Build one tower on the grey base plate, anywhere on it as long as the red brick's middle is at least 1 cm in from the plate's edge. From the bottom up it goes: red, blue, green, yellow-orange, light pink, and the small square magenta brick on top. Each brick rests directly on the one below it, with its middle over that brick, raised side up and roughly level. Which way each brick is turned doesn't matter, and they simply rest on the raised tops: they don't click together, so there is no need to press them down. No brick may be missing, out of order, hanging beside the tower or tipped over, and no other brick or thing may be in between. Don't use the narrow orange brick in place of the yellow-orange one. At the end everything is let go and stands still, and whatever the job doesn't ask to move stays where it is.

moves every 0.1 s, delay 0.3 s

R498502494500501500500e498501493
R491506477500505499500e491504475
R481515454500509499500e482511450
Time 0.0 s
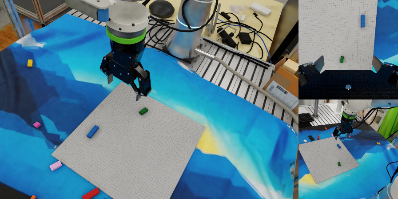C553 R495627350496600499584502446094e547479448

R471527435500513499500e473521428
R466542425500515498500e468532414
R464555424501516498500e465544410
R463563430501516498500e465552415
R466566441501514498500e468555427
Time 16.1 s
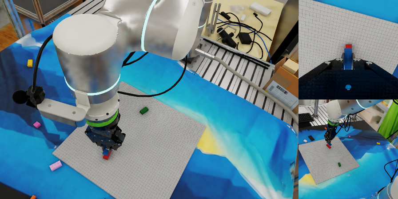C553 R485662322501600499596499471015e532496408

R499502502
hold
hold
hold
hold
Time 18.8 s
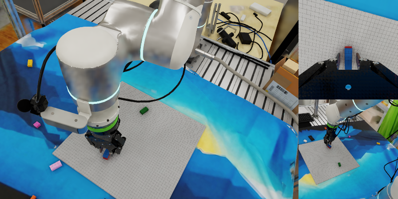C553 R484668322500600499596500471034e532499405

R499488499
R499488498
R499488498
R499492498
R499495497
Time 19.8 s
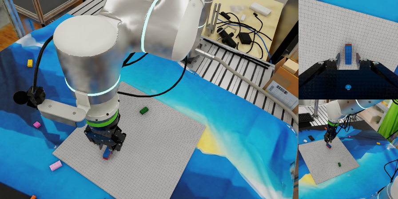C553 R484663323500600499595499470034e533496408

hold
R504500504500502500500e502498502
R514500515500506500500e507492509
R529501532501511500500e514484519
R542502549501516499500e519478530
R548503563501518499500e523474538
R550504574501519499500e524474544
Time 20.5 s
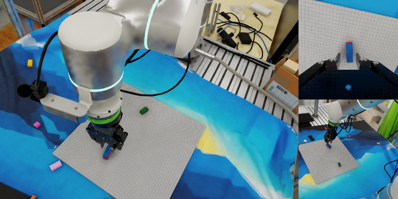C553 R488662326500600498592500460034e535493412

R548505578502518500500e522477546
R540505576502516500500e518481544
R532505564502512499500e514486537
R521504544501507499500e509491524
R510501520e505496512
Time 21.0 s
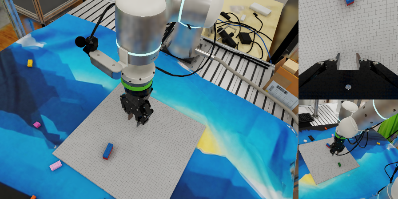C553 R508664355499600498572499431034e544484427

R503500507
hold
hold
hold
hold
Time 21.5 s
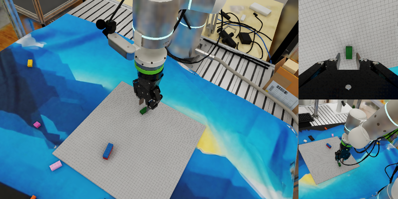C553 R513664366500600499568499427034e547481435

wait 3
R500505500
R501510499
R501512502
R502512504
R501511503
R502511502
R502509502
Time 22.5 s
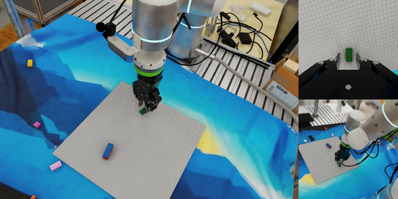C553 R513667366500600498568499426034e546482432

R502508502
R502507501
R502505501
R502503501
hold
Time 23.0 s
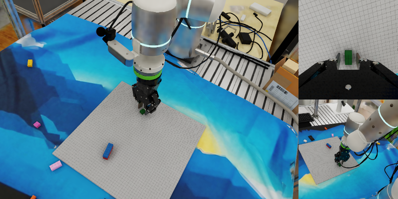C553 R513671366500600499568499426034e545483428

hold
R501500500500500500470
R500500500500500500470
R500500500500500500472
R500500500500500500489
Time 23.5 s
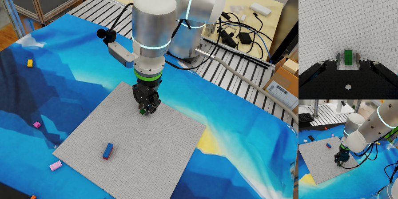C553 R513671366500600499568499427032e545484427

R500497500500500500489
R500494500500500500489
R500490499
R499488498
R499488498
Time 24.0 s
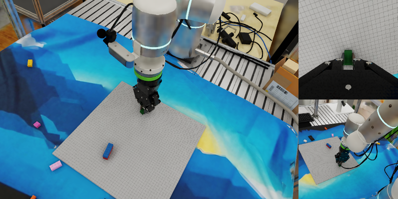C553 R513671367500600500568499427015e545483428

R498488498
R498491498
R498495498
R498498499
R498499499
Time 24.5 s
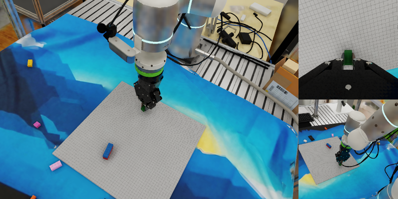C553 R514667367501600500568499427015e546482432

R498499499
R498499500
hold
hold
hold
hold
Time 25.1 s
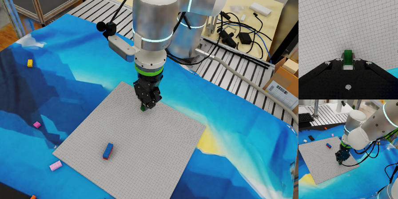C553 R513666366500600499568499427015e546482432

R498499494500499500490e499501497
R491498479500494500490e496504488
R480495458500488500490e491509477
R468493439499484500490e486513468
R458491427499482500490e482518462
R452490425499481501490e479521460
R450490428498482501490e478523462
R453492439498484500490e479523467
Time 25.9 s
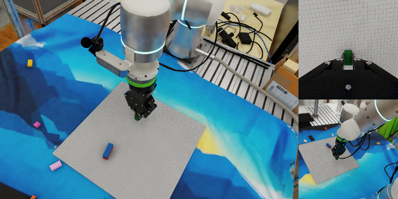C553 R504664349501600501584500446014e542486424

R461495453499488500490e482520473
R473497469499494500490e487514482
R486499485e493507492
R495501495
hold
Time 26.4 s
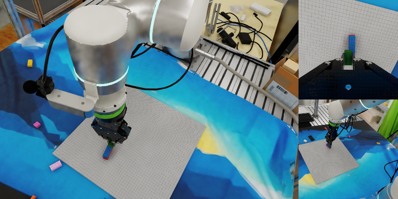C553 R486660324500600500595500470015e535493411

hold
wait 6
R500504500
R500508500
R500510501
R501510502
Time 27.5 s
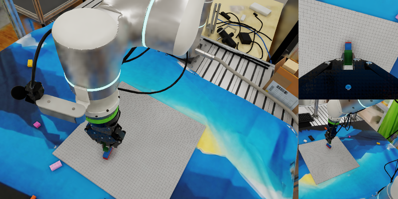C553 R484660323500600500595500470015e533495409

R501510502
R501508501
R501505501
R501503501
R500502500
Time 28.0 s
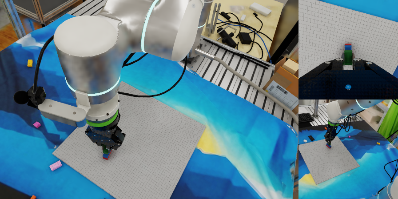C553 R484664323500600500595500470015e532497407

hold
hold
hold
R500500500500500500519
R500500500500500500519
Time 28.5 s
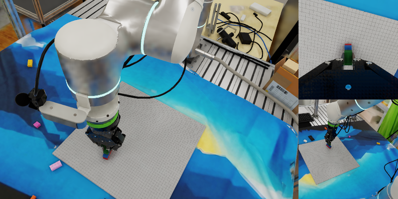C553 R484665323500600500595500470015e532497407

R500500500500500500519
R500500500500500500508
R500497500
R500493500
R500490500
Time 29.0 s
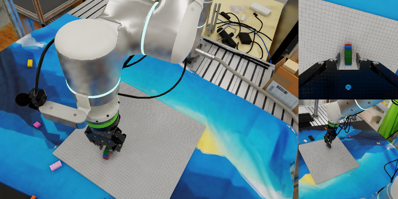C553 R484665323500600500595499470034e532497407

R500488499
R499488498
R499488498
R499491498
R499494498
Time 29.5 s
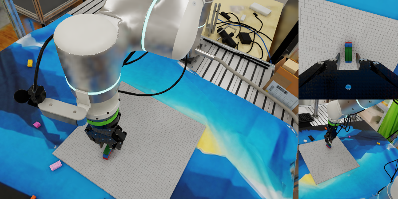C553 R485662324501600500595499470034e533496408

R499497499
R499498499
R499498499
hold
hold
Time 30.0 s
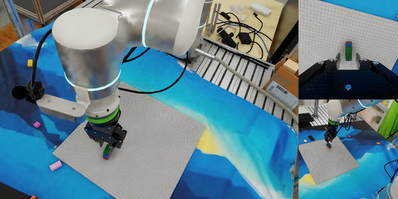C553 R485660323501600500595499470034e533495409

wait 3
R496500502e499500501
R485501506500498500500e495501502
R469501513500496501500e488502503
R452503522500496501500e481504505
R439504532500495500500e475505507
